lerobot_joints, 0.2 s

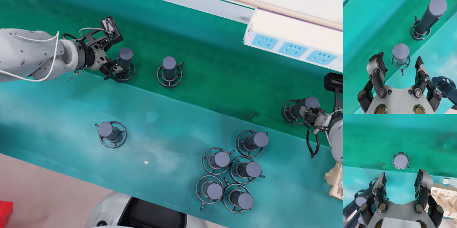R joints -39 -29 39 -95 -22 22 57, 516 -340 184, 50 5 -86, 11 -99 0, 80. L joints 154 61 -99 -84 -18 -15 21, 516 257 148, 49 -46 -74, -70 -71 -2, 79. Camera 231 -3 942, 20 6 -98, 30 -95 0
{"right_j1.pos": -38.9, "right_j2.pos": -29.1, "right_j3.pos": 38.9, "right_j4.pos": -95.4, "right_j5.pos": -21.7, "right_j6.pos": 22.1, "right_j7.pos": 57.1, "right_grip.pos": 66, "left_j1.pos": 153.8, "left_j2.pos": 60.5, "left_j3.pos": -98.8, "left_j4.pos": -84.0, "left_j5.pos": -18.0, "left_j6.pos": -14.6, "left_j7.pos": 21.4, "left_grip.pos": 66}

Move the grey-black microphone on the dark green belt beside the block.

{"right_j1.pos": -38.9, "right_j2.pos": -29.1, "right_j3.pos": 38.9, "right_j4.pos": -95.4, "right_j5.pos": -21.7, "right_j6.pos": 22.1, "right_j7.pos": 57.1, "right_grip.pos": 66, "left_j1.pos": 159.4, "left_j2.pos": 63.2, "left_j3.pos": -101.0, "left_j4.pos": -78.3, "left_j5.pos": -19.4, "left_j6.pos": -15.2, "left_j7.pos": 20.9, "left_grip.pos": 67}
